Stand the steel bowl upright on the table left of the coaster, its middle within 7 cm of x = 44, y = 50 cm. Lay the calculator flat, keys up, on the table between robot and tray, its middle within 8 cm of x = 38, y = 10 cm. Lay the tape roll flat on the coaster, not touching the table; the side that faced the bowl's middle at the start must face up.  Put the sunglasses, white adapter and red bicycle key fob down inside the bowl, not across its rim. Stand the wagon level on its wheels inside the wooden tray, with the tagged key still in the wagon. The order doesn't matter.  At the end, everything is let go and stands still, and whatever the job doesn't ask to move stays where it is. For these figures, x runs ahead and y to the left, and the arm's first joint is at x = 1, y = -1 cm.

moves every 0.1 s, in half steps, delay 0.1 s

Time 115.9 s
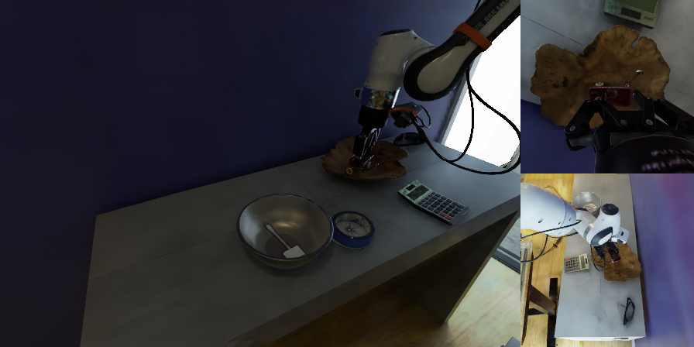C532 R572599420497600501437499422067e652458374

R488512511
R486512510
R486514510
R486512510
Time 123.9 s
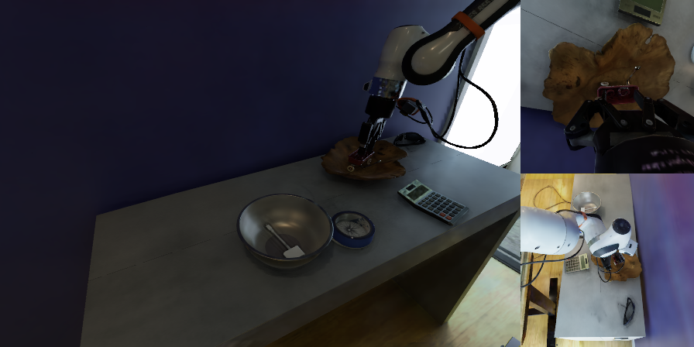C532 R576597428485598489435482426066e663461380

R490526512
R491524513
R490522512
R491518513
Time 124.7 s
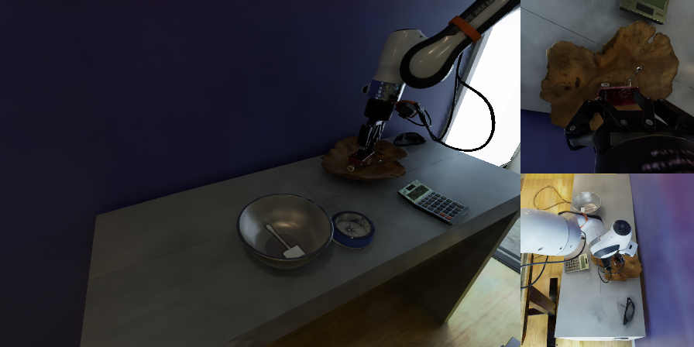C532 R576599429485598490435482426066e662463381

R491512506
R495506504
hold
R500498500500502500460
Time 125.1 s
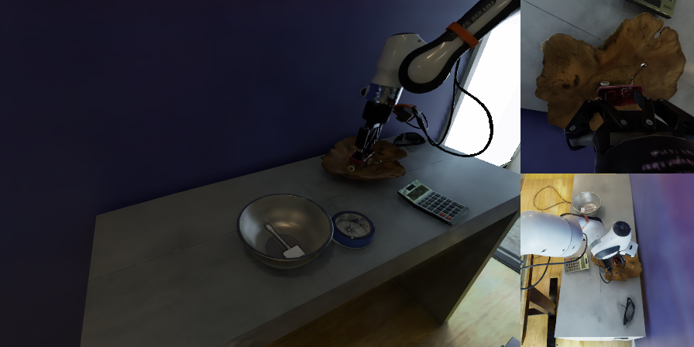C532 R575601430484598491436483425066e661464382

R502496501500502500460
R501496498500502500460
R503498495498502499460
R503498495498502499460
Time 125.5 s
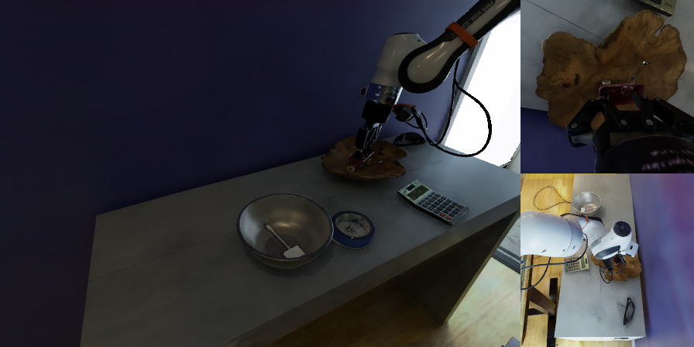C532 R575600430484598491436483425057e661464382

R503498495498500499460
R503498495
R503498495
R503498495
R503498495
R503498495
R503498495
R503498495
R502498497
R502498497
R502498497
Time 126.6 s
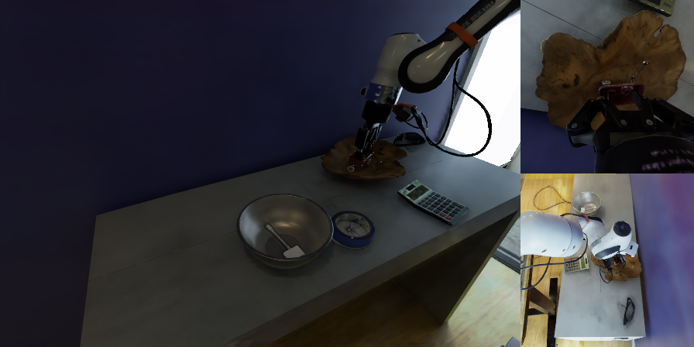C532 R575601430484598491435483426057e661464382

hold
hold
hold
hold
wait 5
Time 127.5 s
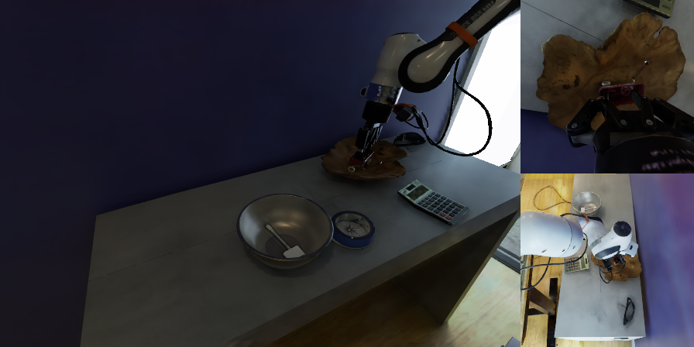C532 R575600430485598490435483426057e662464382

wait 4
R503492499
R504484498
R505470496
R508458495
R509440494
R510428492
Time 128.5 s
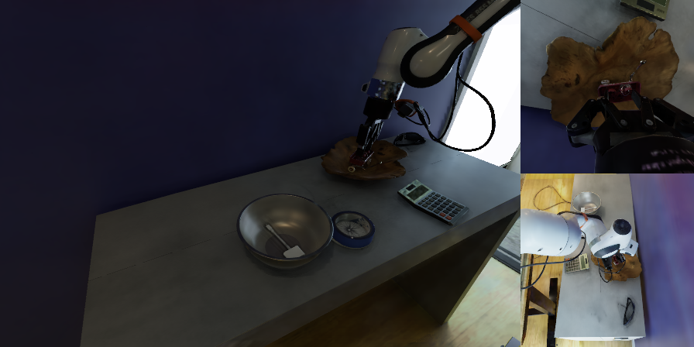C532 R575595429484598490435482426057e663461380

R493406474
R476390456501500498490
R459414438502500497490
R449444427504500493490
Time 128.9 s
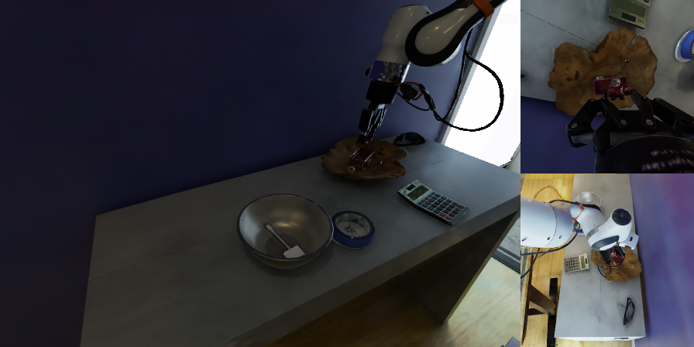C532 R572582425484598490436482425057e664454375

R447474423504502493490
R455494440503504495490
R453502444502504497490
R448502448502506497490
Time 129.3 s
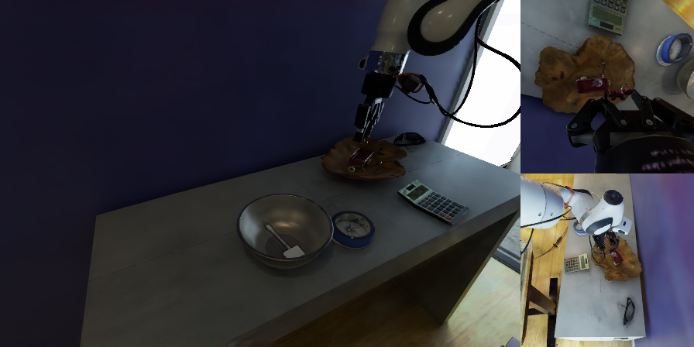C532 R565578413487599491437484424057e660450369

R440504445505506496490
R447502456505506496490
R445502455508504495490
R444504457508504495490
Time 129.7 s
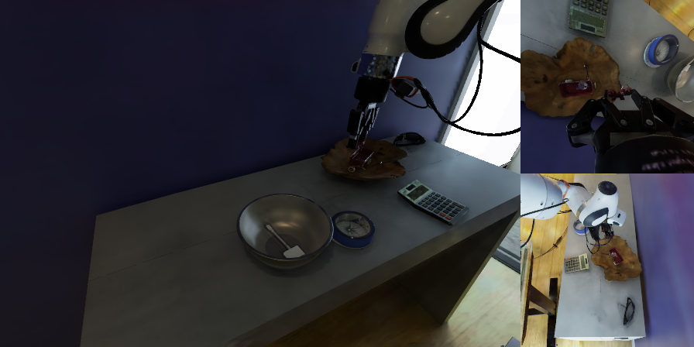C532 R557578403488599490436485425057e655450367

R440504452508504495490
R448504466508504495490
R443502466509504497490
R437502464509504497490
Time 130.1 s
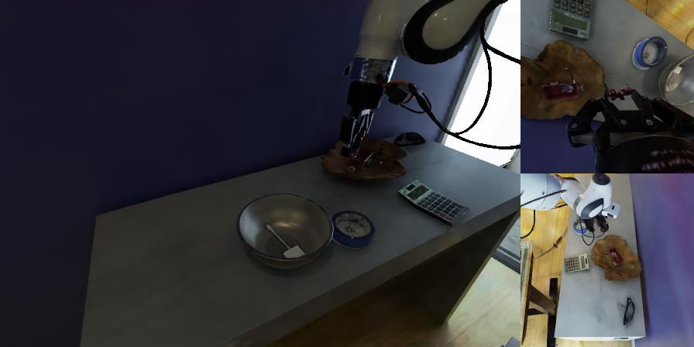C532 R551579393490599491436487425057e651450365

R431502456508504495490
R439504465508504495490
R436506463506504494490
R432508461506504494490
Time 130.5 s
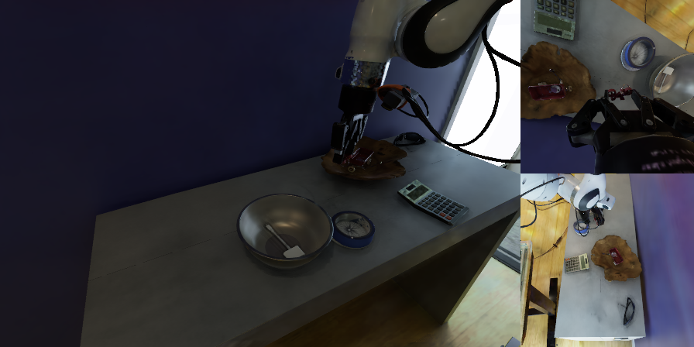C532 R544578384492599493436490424057e646450362

R425512454505504496490
R433514464504504498490
R429516462505504496490e442530491
R428518461505504496490e438534489
